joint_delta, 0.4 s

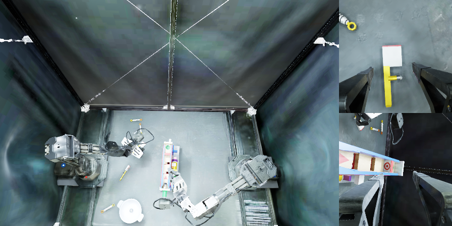R joints 31 14 -5 -66 86 15, -55 -6 288, 77 49 -41, 40 13 91, 40. L joints 16 -4 56 65 20 -93, 149 184 32, 43 -36 -83, -64 -77 0, 54. Camera -219 19 1244, 45 -2 -89, 1 -100 2

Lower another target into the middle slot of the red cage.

R500500500500500500501 L510542491572485438501
